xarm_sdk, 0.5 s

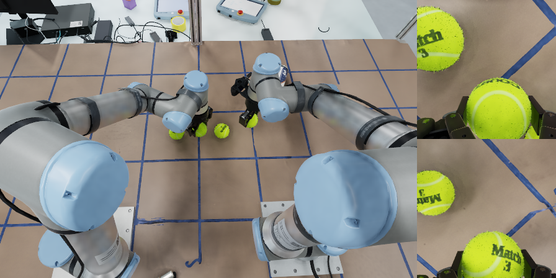R 442 -217 103, -1 0 -100, 72 -70 -1, 63. L 430 -7 51, 0 0 -100, 71 -71 0, 64. Camera -27 -24 888, 44 -2 -90, -4 -100 1
right.set_servo_cartesian([441.6, -217.1, 103.1, -179.7, 0.5, 45.7])
right.set_gripper_position(615)
left.set_servo_cartesian([430.1, -7.3, 50.9, -179.7, 0.0, 45.0])
left.set_gripper_position(618)

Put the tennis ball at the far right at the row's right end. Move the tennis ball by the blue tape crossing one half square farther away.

right.set_servo_cartesian([431.6, -204.3, 105.0, -179.7, 0.2, 45.7])
right.set_gripper_position(237)
left.set_gripper_position(233)
